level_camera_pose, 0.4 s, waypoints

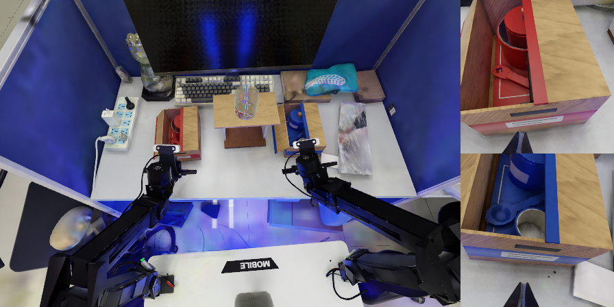R 254 742 343, 14 62 77, 96 -27 5, 0. L -204 729 337, 2 53 85, 100 3 -4, 0. Camera 833, -1 90 44, 100 2 0
R564685336514562577596473505000 L449682334502553585600503496000

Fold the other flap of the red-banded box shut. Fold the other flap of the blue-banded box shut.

R546696338487550586599500515000 L431695333476557578595528509000
